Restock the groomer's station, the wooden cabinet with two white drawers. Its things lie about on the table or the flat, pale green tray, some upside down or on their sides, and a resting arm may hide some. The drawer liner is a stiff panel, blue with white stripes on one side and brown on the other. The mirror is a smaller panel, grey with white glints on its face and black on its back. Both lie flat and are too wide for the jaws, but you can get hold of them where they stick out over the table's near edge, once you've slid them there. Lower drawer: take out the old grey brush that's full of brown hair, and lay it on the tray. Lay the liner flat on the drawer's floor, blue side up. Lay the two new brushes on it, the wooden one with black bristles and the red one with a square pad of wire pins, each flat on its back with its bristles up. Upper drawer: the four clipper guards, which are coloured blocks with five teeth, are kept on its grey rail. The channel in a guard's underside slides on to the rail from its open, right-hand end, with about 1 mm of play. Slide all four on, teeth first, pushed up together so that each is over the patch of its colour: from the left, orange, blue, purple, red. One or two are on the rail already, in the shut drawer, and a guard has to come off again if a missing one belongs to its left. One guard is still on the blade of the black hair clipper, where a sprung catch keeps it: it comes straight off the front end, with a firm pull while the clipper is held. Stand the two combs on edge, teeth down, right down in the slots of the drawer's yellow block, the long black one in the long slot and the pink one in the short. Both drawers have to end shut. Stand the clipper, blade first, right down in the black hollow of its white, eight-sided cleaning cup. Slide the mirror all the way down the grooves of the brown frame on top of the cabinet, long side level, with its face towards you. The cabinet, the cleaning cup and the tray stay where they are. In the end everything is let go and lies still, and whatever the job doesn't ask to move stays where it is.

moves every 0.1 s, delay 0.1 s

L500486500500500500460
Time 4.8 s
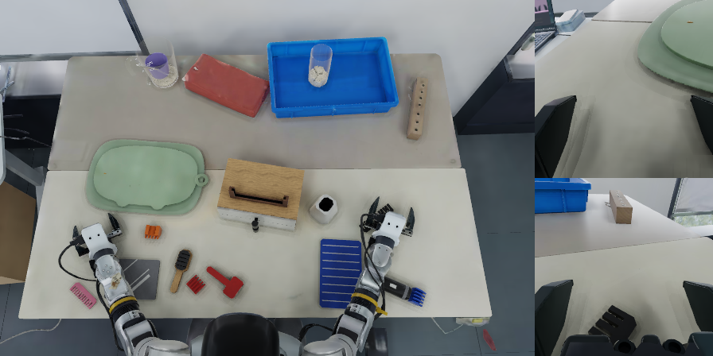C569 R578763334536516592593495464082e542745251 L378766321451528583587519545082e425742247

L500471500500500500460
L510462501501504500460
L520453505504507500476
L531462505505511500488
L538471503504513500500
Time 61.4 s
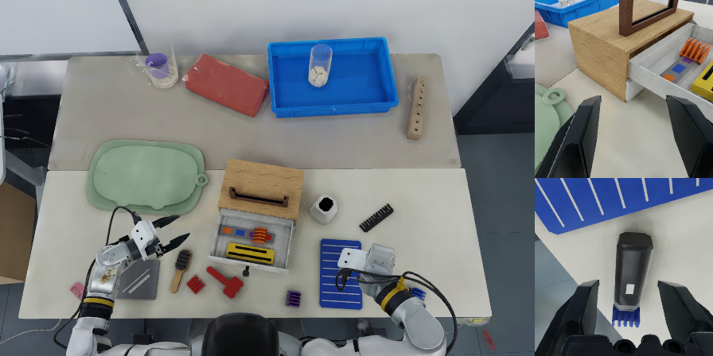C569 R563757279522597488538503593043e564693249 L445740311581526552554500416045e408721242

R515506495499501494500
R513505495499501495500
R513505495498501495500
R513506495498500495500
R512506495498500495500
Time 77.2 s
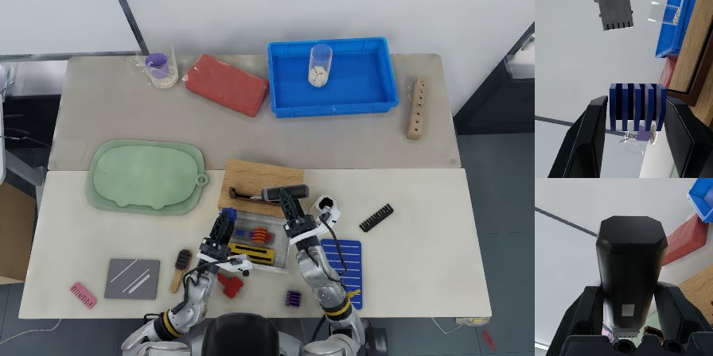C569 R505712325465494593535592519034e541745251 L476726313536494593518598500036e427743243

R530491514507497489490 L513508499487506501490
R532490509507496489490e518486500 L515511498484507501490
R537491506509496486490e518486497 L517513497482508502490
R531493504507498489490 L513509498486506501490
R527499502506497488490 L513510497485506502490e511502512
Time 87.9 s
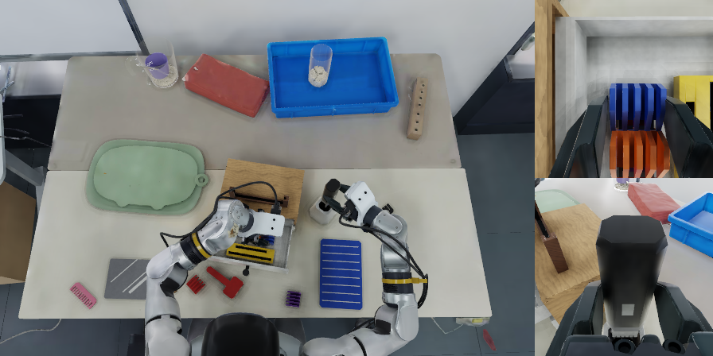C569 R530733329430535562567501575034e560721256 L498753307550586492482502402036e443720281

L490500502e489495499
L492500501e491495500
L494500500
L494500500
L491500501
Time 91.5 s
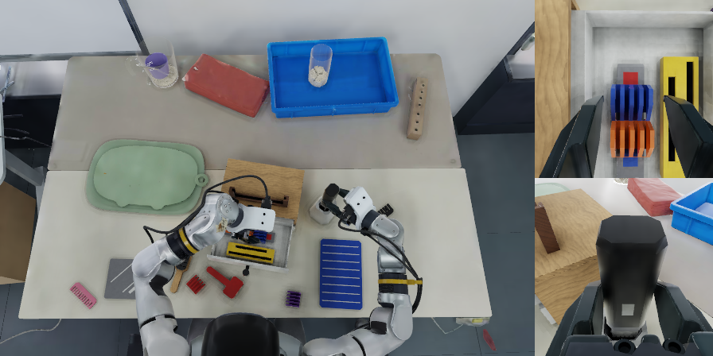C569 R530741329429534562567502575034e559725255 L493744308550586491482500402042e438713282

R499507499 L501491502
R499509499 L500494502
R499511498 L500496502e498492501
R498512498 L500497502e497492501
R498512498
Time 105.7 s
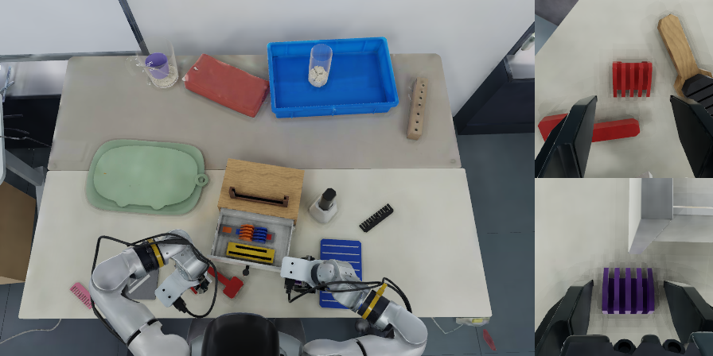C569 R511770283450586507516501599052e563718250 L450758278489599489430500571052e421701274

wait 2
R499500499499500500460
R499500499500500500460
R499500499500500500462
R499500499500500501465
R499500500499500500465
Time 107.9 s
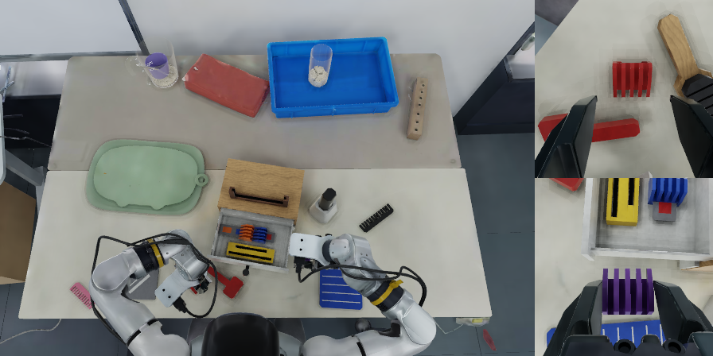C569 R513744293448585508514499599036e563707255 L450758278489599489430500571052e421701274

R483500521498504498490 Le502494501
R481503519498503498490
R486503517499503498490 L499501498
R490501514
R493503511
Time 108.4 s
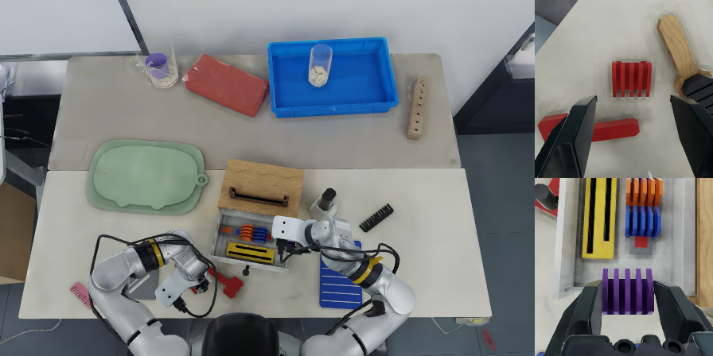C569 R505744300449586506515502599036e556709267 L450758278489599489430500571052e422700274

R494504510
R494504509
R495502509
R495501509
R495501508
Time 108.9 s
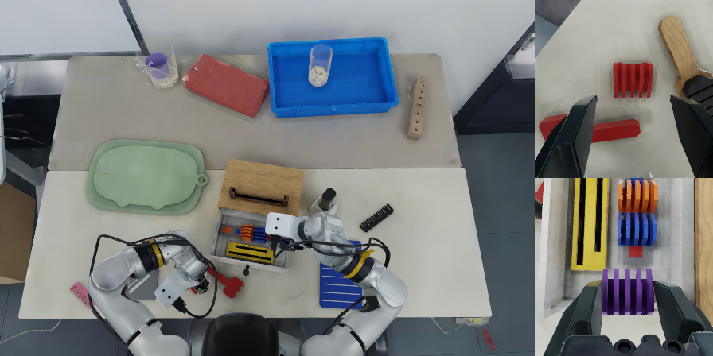C569 R502746302450586505516503599036e554711270 L450758278489599489430500571052e422700274

R494502508
R496500507
R498498506
R500496505
R499496505
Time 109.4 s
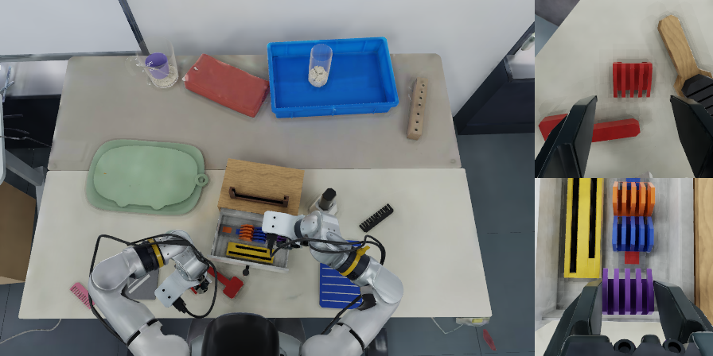C569 R501748303450587506516503599036e552712271 L450758278489599489430500571052e422700274

R499496505
R499496505
R500497503
R500498502
R500498501
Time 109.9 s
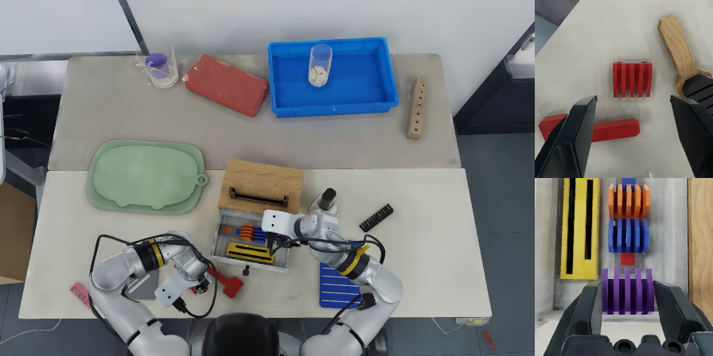C569 R501747304450586507517502599036e552712271 L450758278489599489430500571052e422700274

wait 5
R501505500500501501490
R501510500
R501514500
R501513500
R500512500
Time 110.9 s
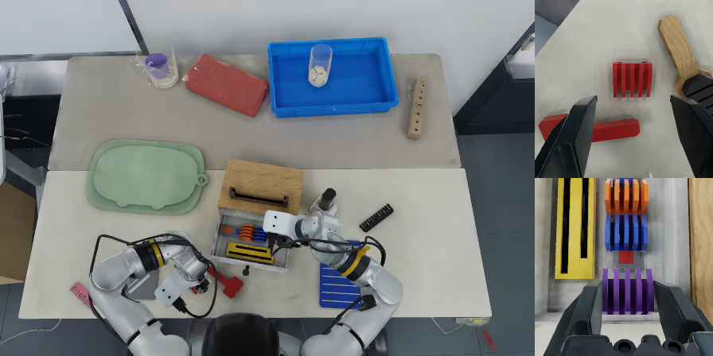C569 R501750305449586508518501598036e552714271 L450758278489599489430500571052e422700274

R500511499
R500511499
R500511498
R499509498
R497507499
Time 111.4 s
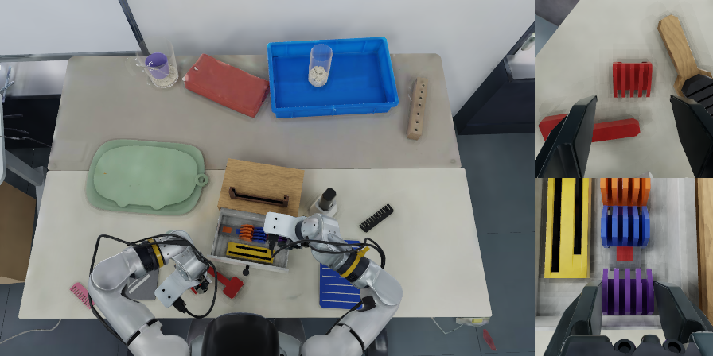C569 R501753305449586509518501598036e553715270 L450758278489599489430500571052e422700274

R496506499
R497506499
R499504499
R500503498
R500503498
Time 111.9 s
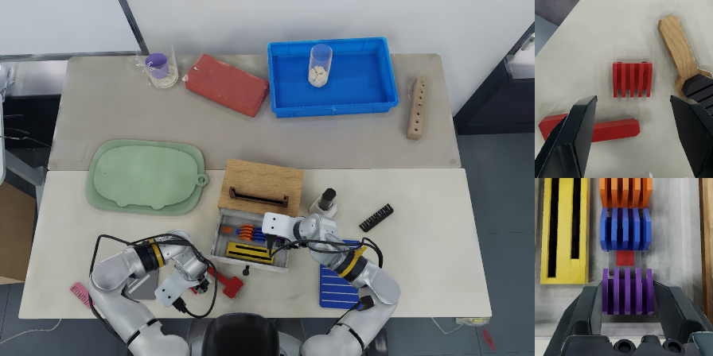C569 R500755305449586509518501598036e552716270 L450758278489599489430500571052e422700274

R500503498
R500503498
R500503498
R499502499
hold
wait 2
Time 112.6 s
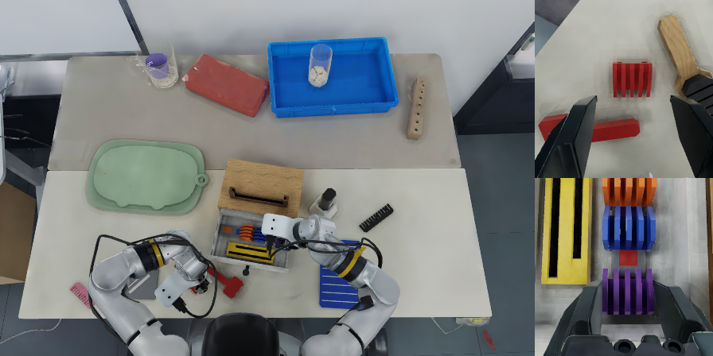C569 R500756305450586508518501598036e552717270 L450758278489599489430500571052e422700274

hold
R499499500501500500490
R498499499
R495499499
R493499500501500500490
R492499501
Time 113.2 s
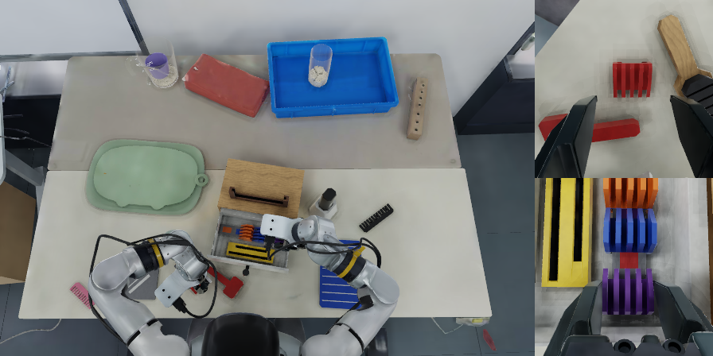C569 R499756305450586509518500598036e551717270 L450758278489599489430500571052e422700274

R491499501
R494499500
R497500500
hold
hold
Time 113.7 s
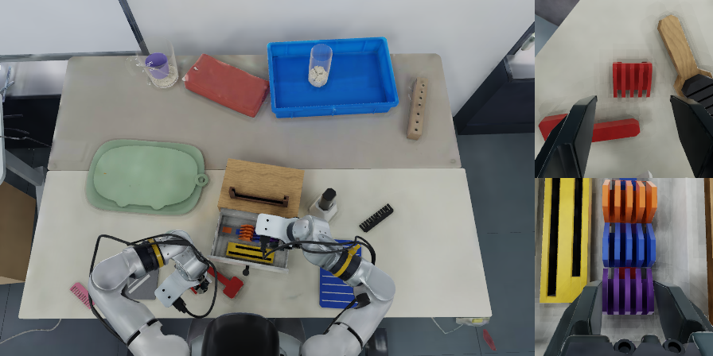C569 R497755305450586510518499598036e550717272 L450758278489599489430500571052e422700274

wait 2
R497500500
R495500501
R495500501
R494500501
R493500501
R492501501
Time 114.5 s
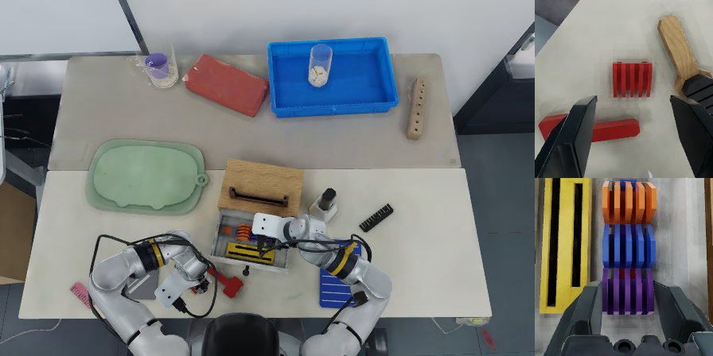C569 R494755305450586509518500598036e548718273 L450758278489599489430500571052e422700274

R495500501
R495500501
R494500501
R492500501
R495500501
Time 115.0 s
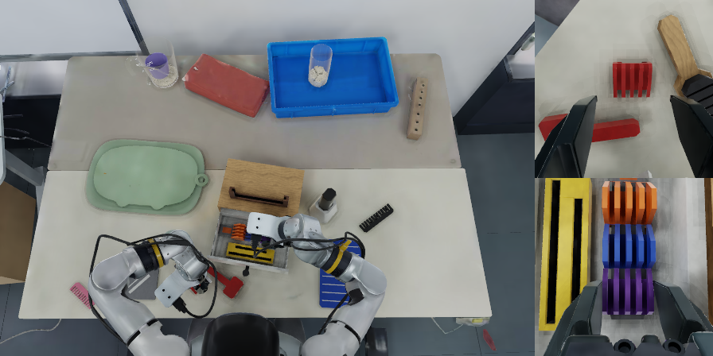C569 R491755306450586509518500598036e546718275 L450758278489599489430500571052e422700274

R495500501
R494500501
R492500502
R494500501
R498500501
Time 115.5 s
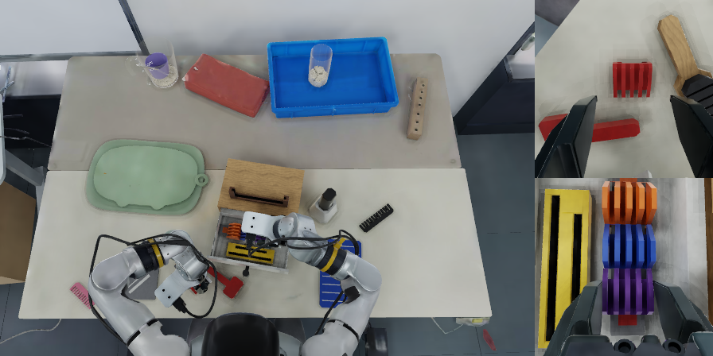C569 R489755306450586509517500598036e543718276 L450758278489599489430500571052e422700274

hold
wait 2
R500499500500500500514 L499511500
R500498500500500500507 L498521499
R500490500500500500505 L498527500
R500485500 L499523502
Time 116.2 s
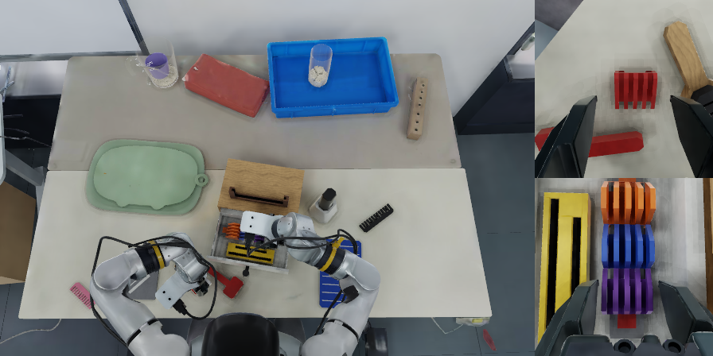C569 R488755307450586510518499598043e543718277 L449763277489598487430501571052e421703274

R500484499 L500518503
R499485498 L501510503
R499486498 L501504502
R499488498
R500490498
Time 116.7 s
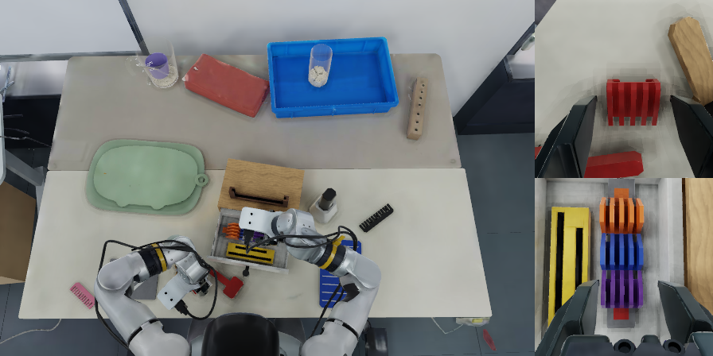C569 R488749307451586511518498598043e542714278 L448768278488599489430500571052e421708274

R500490498
R500490498
R500490498 Le502496502
R500492498 Le502495503
R499495499
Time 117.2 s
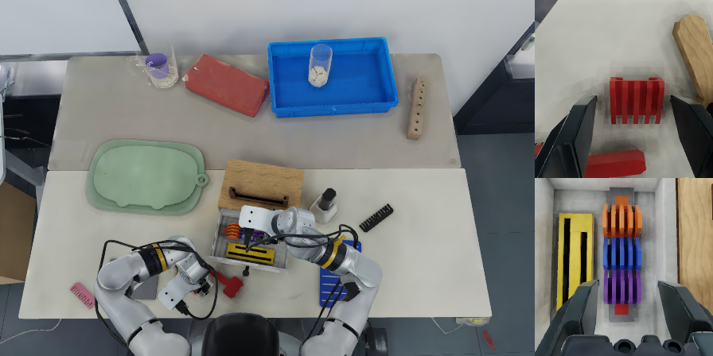C569 R488745307451586511518498598043e542712278 L449768278490599489430501571052e422707274

R499498498
hold
R499499499
hold
hold
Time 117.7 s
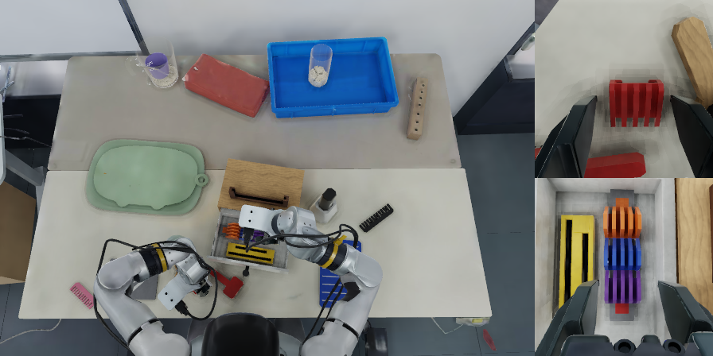C569 R488744307451586510518499598043e542712279 L449769277489599488430500571052e422707274

hold
hold
hold
hold
R514494499503502504500 L500500500500499500460
R528489497506503508500 L500500500499499500460
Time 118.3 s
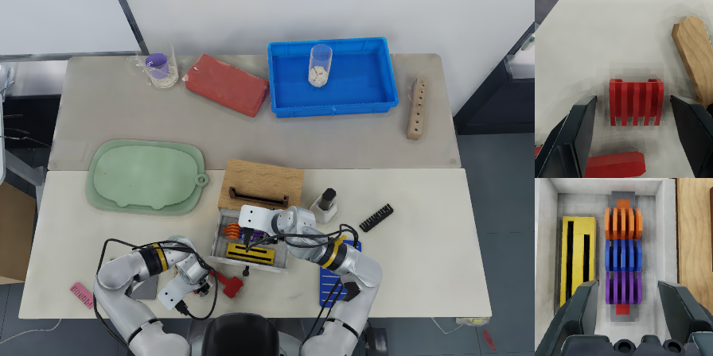C569 R489744307450586510518499598043e544712277 L449769277489599489430500571045e422706274

R536484495509503510500 L500500500500500501462
R519486496507500508500 L500500501500500501465
R519486498507500508500 L501498499499500500465
R526489498506501509500 L502497499499500499465
R538491498507504510500 L501495499
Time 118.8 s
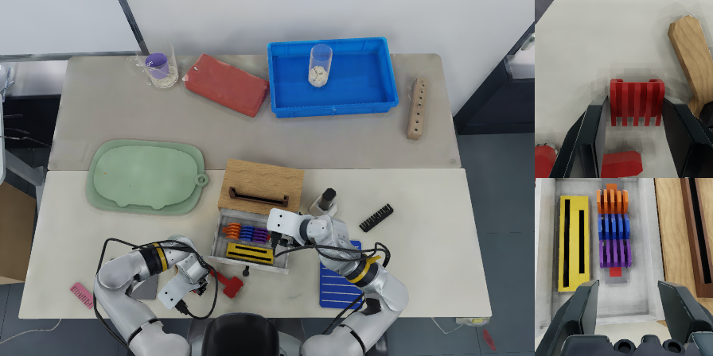C569 R502740306441578520524494597043e555713267 L449768278488599489430500571035e422706274

R521489499507501508500 L500497499
R521489502507502508500 L501489498499499500490
R528493503506505509500 L502482499499498500490
R538497503505508510500 L502478497499497500490
R537493506507510513500 L508476495499491499490
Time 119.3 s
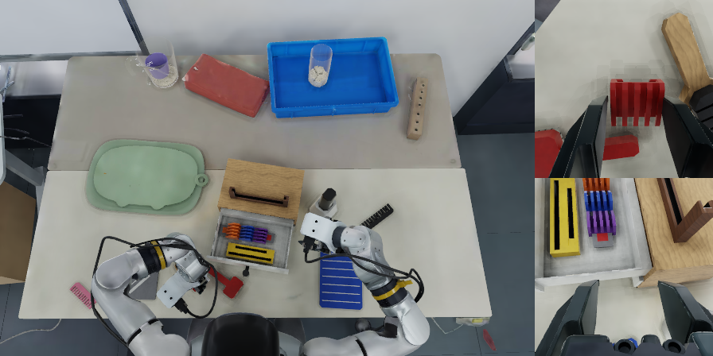C569 R516740305434569529533492594043e563715252 L449764279488599490429499571035e422702274

R538491508508512515500 L513473494500485499490
R535492508508512517500 L518471493500479499490
R531493507508512518500 L520472492500477499490
R529497505508510519500 L521474494500476499490
R530501502508510519500 L522474495500475500490
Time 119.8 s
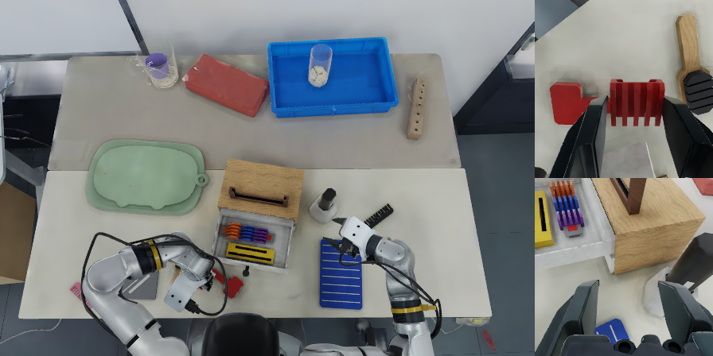C569 R531739307426549546550494586043e565719241 L455751278492599491415498552035e422693274

R532505500508508519500 L522475498500475500490
R533509498507507519500 L522476500500475499490
R523506498504504512500 L524479503501475499490
R511503498502502506500 L526480506501476499490e515481503
R502500497 L528483510502476500490e520481505
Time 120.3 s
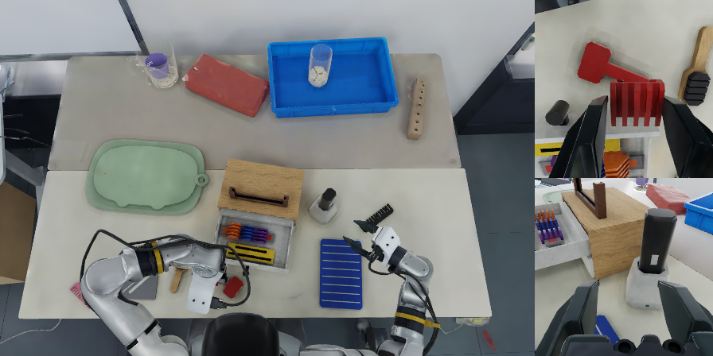C569 R542742308423525558560501580043e562728239 L465741279495600492402497520035e425686274

R500500498 L527486512501475500490
R500500498 L529491515500473500490
R500501498 L531492518501474499490
R499501498 L533494521502474499490
L534495522502474498490
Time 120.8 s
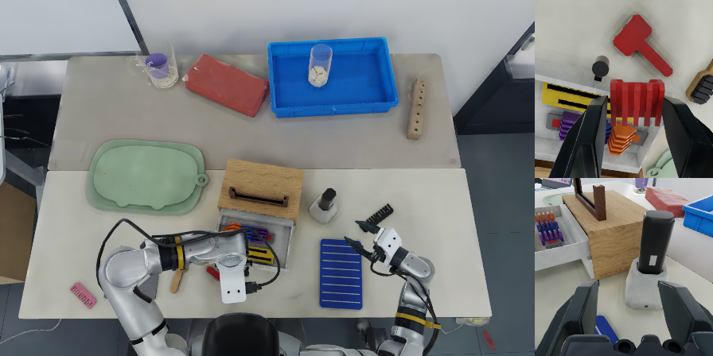C569 R542741308422524558560501580043e562728238 L476736283496600493401495489035e434680277

L535497522502474497490
L534499522502474497490
L532500521502474497490
L530501520502474496490
L527501518502474496490
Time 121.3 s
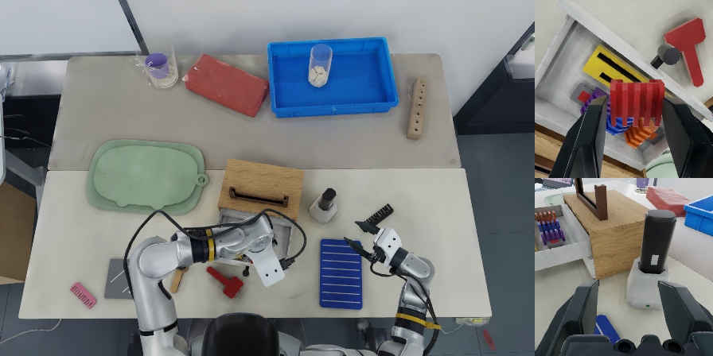C569 R542742307422524558560501580043e562728238 L491738292499600495412496452035e448681281

L525502516501475495490
L521502515500475495490
L518503515500474495490
L515503513499475495490
L514503513499475495490
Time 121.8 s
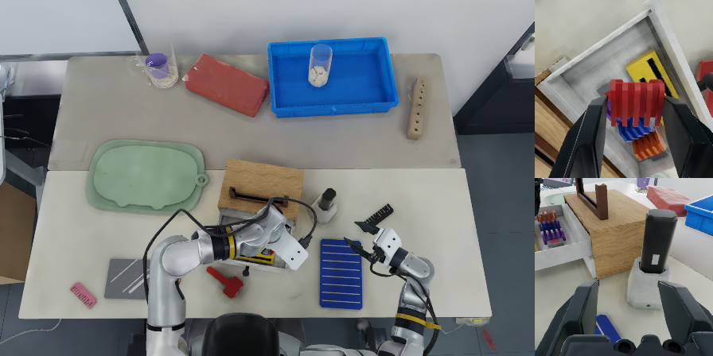C569 R542742307422524558560501580043e562728238 L500740298505600496435500424035e457684282

L512503513499475495490
L512503512499475495490
L509503512498475495490
L508503511498477495490
L506502509499484496490
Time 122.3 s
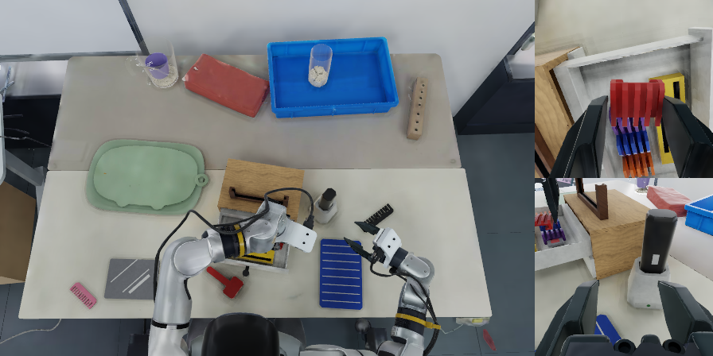C569 R542742307422524558560501580043e562728238 L504743303511599497465501406035e461688283

L504502506500490497490
L503504505500494498490
L503505504500495498490
L504506504500495498490
Re502495499 L503504503500495498490
